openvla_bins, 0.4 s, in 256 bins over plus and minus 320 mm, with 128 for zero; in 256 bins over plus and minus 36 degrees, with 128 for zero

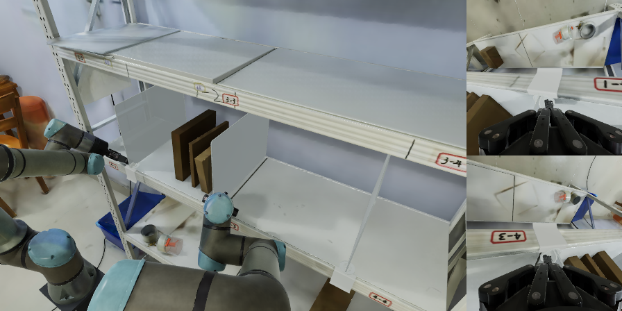R -45 175 1027, -3 14 99, -91 -42 3, 0. L -444 27 1227, 65 40 64, -64 -17 75, 0. Camera 778, 0 -80 -60

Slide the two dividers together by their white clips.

125 127 129 128 128 128 0 136 131 124 128 128 128 0
